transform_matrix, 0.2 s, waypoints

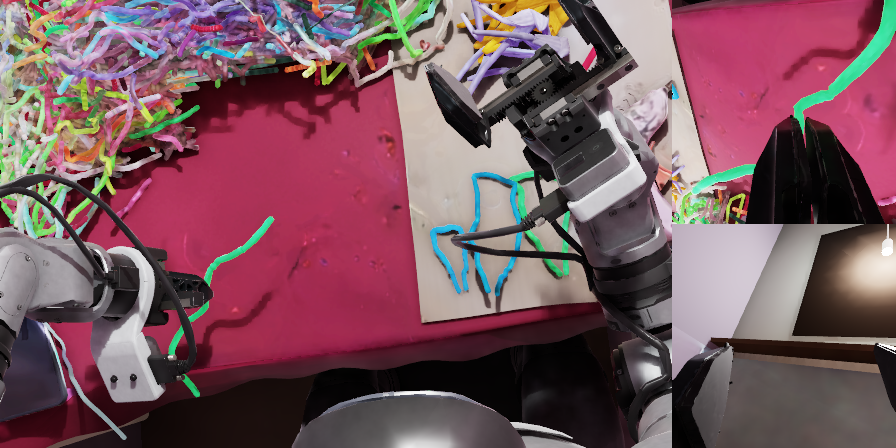R 293 -60 354, 38 44 81, 43 -86 27, 78. L 174 201 85, -8 -40 -91, 1 92 -40, 3. Camera 130 -20 940, 11 11 -99, -10 -99 -12
right matrix: -0.823 0.426 0.377 0.293 -0.243 -0.862 0.444 -0.060 0.514 0.274 0.813 0.354; gripper: 0.078
left matrix: -0.996 0.011 -0.084 0.174 0.044 0.915 -0.400 0.201 0.072 -0.403 -0.913 0.085; gripper: 0.003

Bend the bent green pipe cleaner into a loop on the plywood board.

right matrix: -0.676 0.665 0.318 0.291 -0.455 -0.715 0.530 -0.034 0.580 0.214 0.786 0.330; gripper: 0.080
left matrix: -0.988 -0.138 -0.076 0.173 -0.063 0.786 -0.616 0.180 0.144 -0.603 -0.784 0.115; gripper: 0.000
